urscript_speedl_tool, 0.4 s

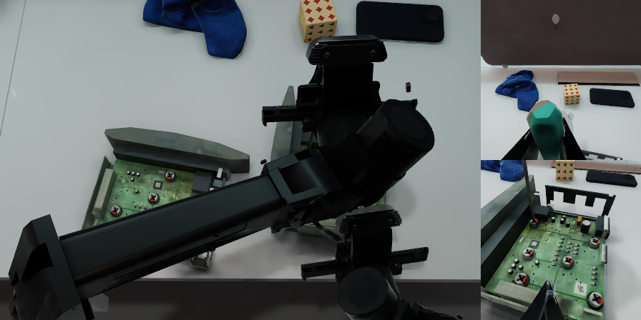R 140 791 223, -13 44 89, 99 1 14, 0. L 94 588 360, -5 29 95, 100 2 5, 20. Camera 847, -2 93 38, 100 2 0

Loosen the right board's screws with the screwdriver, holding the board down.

speedl(in_tool([0.000, 0.001, 0.001, 0.01, 0.00, 0.00]), a=5) # right
rq_move(255) # right
speedl(in_tool([0.037, 0.001, -0.010, -0.02, 0.00, 0.01]), a=5) # left
rq_move(255) # left
